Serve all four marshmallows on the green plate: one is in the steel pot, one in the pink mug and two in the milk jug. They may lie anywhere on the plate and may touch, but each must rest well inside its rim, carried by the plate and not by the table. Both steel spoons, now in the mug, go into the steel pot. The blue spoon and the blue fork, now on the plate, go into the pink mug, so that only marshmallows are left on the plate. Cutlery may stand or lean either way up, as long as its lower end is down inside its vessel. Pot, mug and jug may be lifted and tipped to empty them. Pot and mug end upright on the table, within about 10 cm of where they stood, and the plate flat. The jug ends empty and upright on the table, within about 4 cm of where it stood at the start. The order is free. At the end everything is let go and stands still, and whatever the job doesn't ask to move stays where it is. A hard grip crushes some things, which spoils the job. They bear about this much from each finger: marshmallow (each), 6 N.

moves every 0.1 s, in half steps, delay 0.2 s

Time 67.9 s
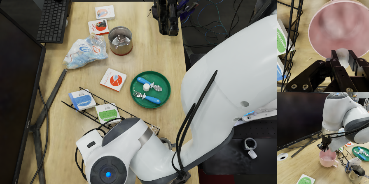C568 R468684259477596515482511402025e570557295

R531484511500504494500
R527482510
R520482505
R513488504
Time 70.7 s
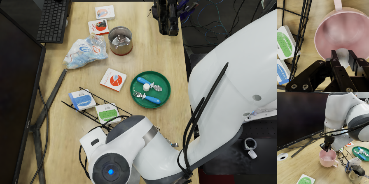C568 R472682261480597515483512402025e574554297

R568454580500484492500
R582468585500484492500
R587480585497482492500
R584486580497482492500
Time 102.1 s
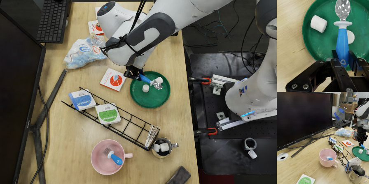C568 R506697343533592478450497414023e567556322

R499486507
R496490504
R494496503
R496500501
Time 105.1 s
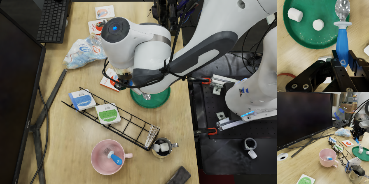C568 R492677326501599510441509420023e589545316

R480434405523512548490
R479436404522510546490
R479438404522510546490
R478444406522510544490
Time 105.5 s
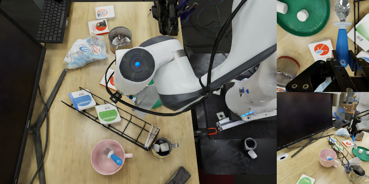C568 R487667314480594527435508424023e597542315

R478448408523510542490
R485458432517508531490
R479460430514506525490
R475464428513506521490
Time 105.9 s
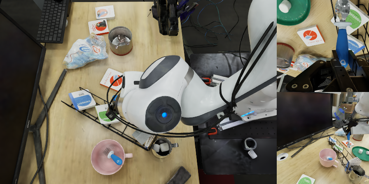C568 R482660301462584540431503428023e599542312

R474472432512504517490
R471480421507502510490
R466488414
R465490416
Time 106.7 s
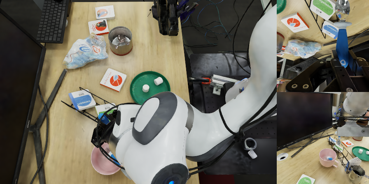C568 R473650282454575547429501430023e592544306

R472552408
R475558417
R479576427
R482588435
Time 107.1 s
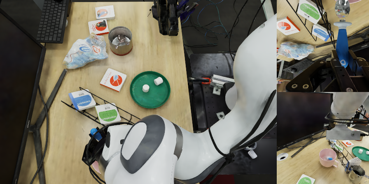C568 R468654271454575547429501430023e584548300

R487586445
R489592453
R492590462
R494586466
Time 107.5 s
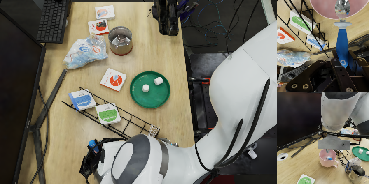C568 R465666265456576548428502431023e576554295

R495564470
R497556472496496501490
R498548473493496502490
R500546475493496502490
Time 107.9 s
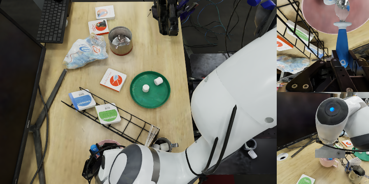C568 R465676264457575549427503432023e571558292

R501540476494496500490
R503536477494494500490
R503534477494494500490
R503532477494494500490
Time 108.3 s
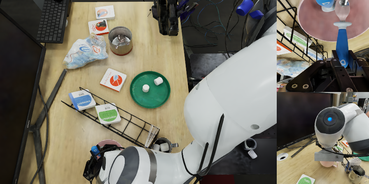C568 R464680264457575549427503432023e568560291

R504532479494494500490
R503532477494496500490
R504530479494496500490
R504524479494496500514
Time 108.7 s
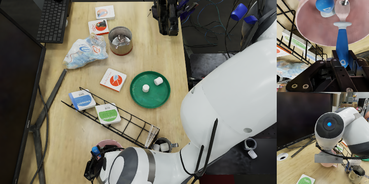C568 R464683264457575549427503432023e567562290

R504520479494494500513
R503516480494494500513
R504514479494494500505
R504512479494494500500
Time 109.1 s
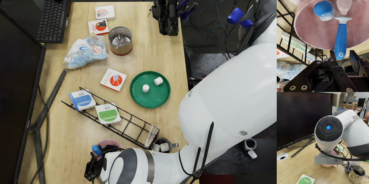C568 R464685264456575549427503432036e566562289

R505514477494494500500
R505512483494496500500
R507508490
R506504497
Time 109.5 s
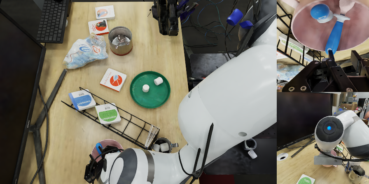C568 R464686261455576547428501430036e566563289

R506500503
R504500504
R504498504
R504498504
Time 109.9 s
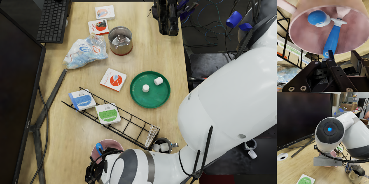C568 R464686261455577546429500430036e566563289

R504496501
R504496501
R503496503
R501494501
R501494501
R501494501
R501496501
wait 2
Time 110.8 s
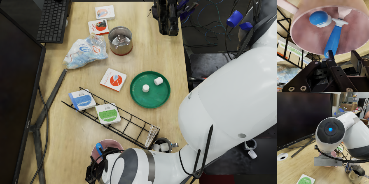C568 R464686261455577546428500430036e566563289

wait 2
R506478494
R510454487
R532434484501498501500
R558424484
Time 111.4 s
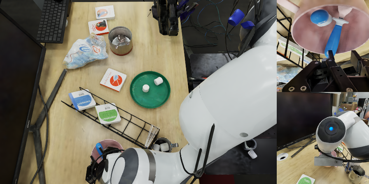C568 R464685261455576546429499430036e568561289

R586442495507498501500
R606460506510498501500
R606478514510500501500
R606488520510500504500
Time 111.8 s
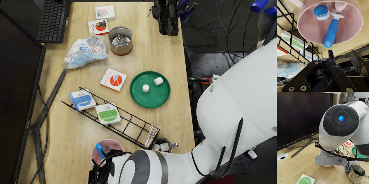C568 R472676257452575544431498428036e575556291

R604492523510500504500
R594492521509500506500
R594492521510498507500
R595492523510498507500
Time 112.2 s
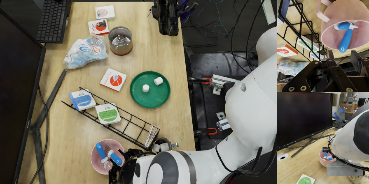C568 R487677259450574546432499427036e582551293

R588492521510498507500
R591492521510498510500
R591492521510498510500
R584492520510498510500
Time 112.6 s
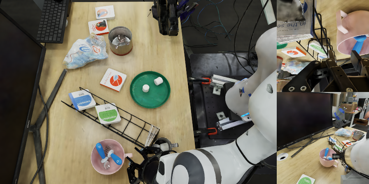C568 R500678261448572547433500426036e589548295

R587494520509498508500
R587494520510498510500
R579494519510498510500
R578496520509498511500
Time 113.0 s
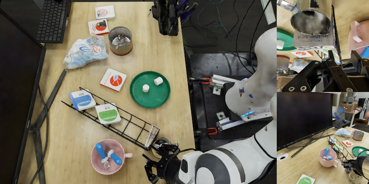C568 R514680263445569548434500425036e595546296

R571496519507498510500
R561496518507498510500
R551492513506498508500
R531488508506498508500
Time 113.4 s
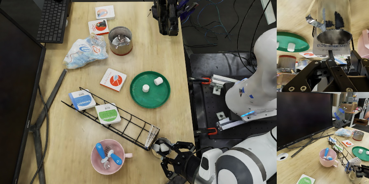C568 R526682266443566549435501424036e599544297

R521488507504498507500
R516490507506500506500
R516492507506500506500
R514492505506500506500
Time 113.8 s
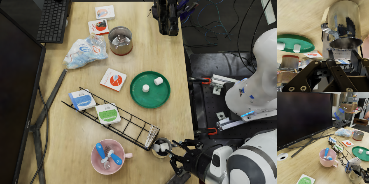C568 R532684268442565549436501423036e601544298

R514492503504498507500
R513492501504498507500
R511490500504498507500
R508490500504500507500
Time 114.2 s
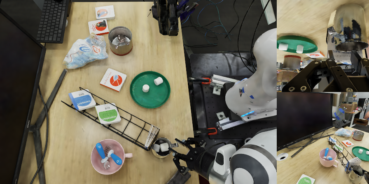C568 R535685269441564549437501423036e602544297

R503486497504500507500
R499486496503500506500
R496484496
R494484494
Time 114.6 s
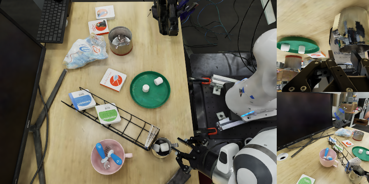C568 R536686270440563549437501422036e602544297

R494484494
R494484494
R494486494
R496490493
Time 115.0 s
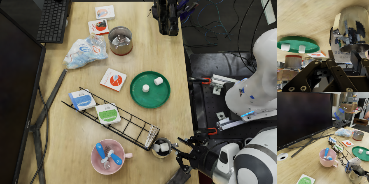C568 R536685270440563549437500422036e602544297

R497494494
R497498494
R499502496
R500504497
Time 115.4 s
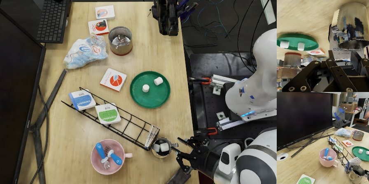C568 R536683270438561549437500422036e603543298

R501504499
R500506500
R501506501
R501506501
R501506501
R501506501
R501504501
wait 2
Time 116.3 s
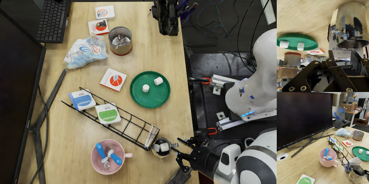C568 R536683270439561550437500422036e603544298

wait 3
R486506511
R472512523
R461518532
R454526533
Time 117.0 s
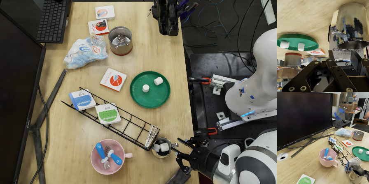C568 R535684270439561550436500423036e602544297

R462534525
R472542515
R480546506496496499500
R484548502494496497500
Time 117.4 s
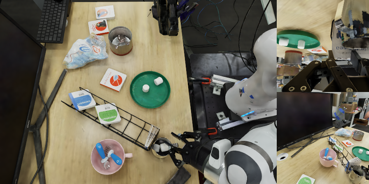C568 R530686276439560552436502423036e598545296

R489540497494498497500
R490530496493498499500
R493520493493498499500
R494514494493496499500
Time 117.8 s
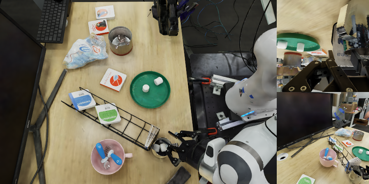C568 R528690277439559553436503423036e594546294

R494510494493496499464
R496510496493496499464
R499508499493498499468
R501506501496500499478
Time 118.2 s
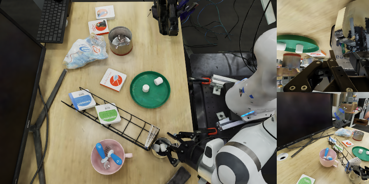C568 R528691276439560551437502423022e593547293

R503504503497500500488
R506502503499500499494
R506502503499500499494
R506502503499500499494
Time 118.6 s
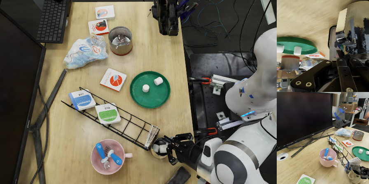C568 R527692276439561550437501423007e593547293

R506502503
R506502503
R506502503
R506502503
R510488501
R514474500
R523454500
R531434497
R527402498
R523380497
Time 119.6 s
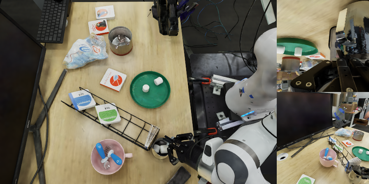C568 R529691276440562550436500423007e596546296

R517372500
R514372505506496503494
R514402511506496503494
R514430514509498503494
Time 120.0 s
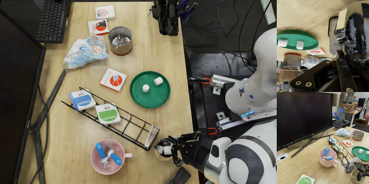C568 R530678273440564549436499423007e605542303

R514456514509498503494
R513470513510500501494
R513474510510500501494
R511474508510500501494
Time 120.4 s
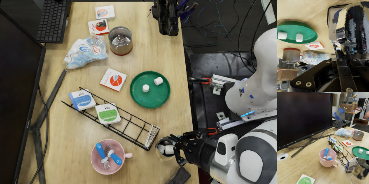C568 R530673274439564548437498422007e612541308

R509474506507500501494
R506480503
R500486503
R500494503
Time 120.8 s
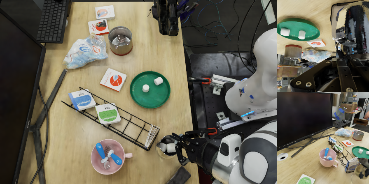C568 R532670275439562550437501422007e614541309

hold
R499504501
R500504500
R499504499
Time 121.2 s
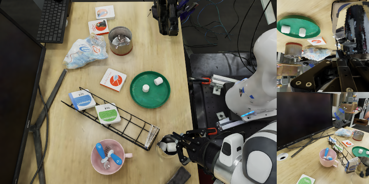C568 R532669275439561550437501422007e615540310

R499504499
R499504499
R499504499
R499504499
R499504499
R499504499
R499504499
R499504499
R499504499
R499504499
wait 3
R497500497
R497500497
R497478509490506490494
R497458520483510480494
R496446541473512471494
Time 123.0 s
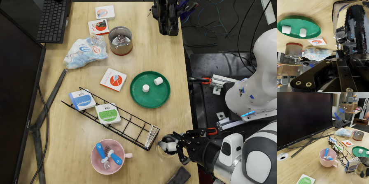C568 R532670276440562551436501423007e616540312

R495436559467512465494
R498444576463512464494
R505460586460510464494
R512480590460510464494
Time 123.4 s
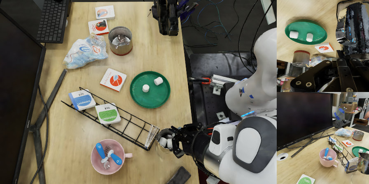C568 R530664281454574549429503429007e620540319

R515494587460510464494
R515506585460510464494
R512514579460510464494
R511522575460510464494
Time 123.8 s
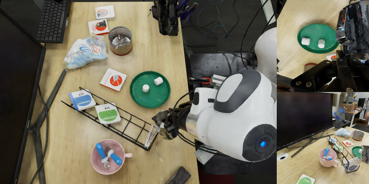C568 R529661297477590536423505437007e629543332

R509528571460512464494
R504534565461512465494
R498538562461512465494
R494548561463512464494
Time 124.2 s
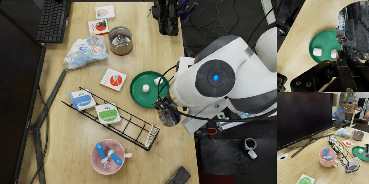C568 R530665310497598519418508443007e629544337

R491556558466512464494
R489566554468514461494
R488574544468512461494
R488582536470512459494
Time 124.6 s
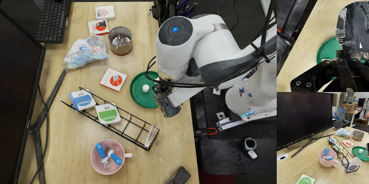C568 R531672320515599497415511449007e620543336

R489586531473510459494
R489584526475510459494
R489578520480506461494
R489566514485504466494
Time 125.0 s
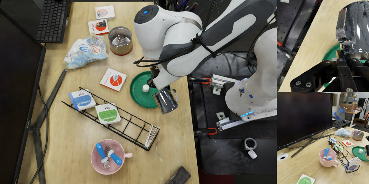C568 R531683324530592476413517454007e599543325

R490548510480508472494
R493532504473516476494
R496516501466524478494
R494506500460530481494
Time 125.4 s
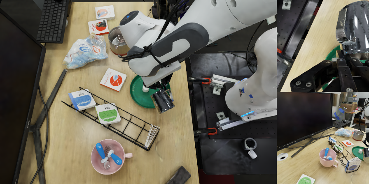C568 R529692325541585466413525458007e578550310

R494504497456532482494
R494504494455532484494
R496508493456530485494
R494510492457528486494
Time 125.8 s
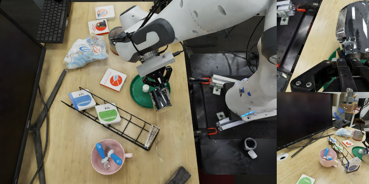C568 R529694326539573444408525469007e565558310

R494510492459526491494
R494508492460522492494
R494506492462520493494
R496502493460518495494
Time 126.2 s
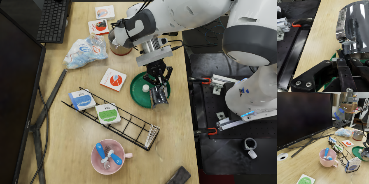C568 R530696327533559426406525478007e556565316

R494500494465514496494
R494498494467512496494
R493494496469510498494
R493492493470508499494
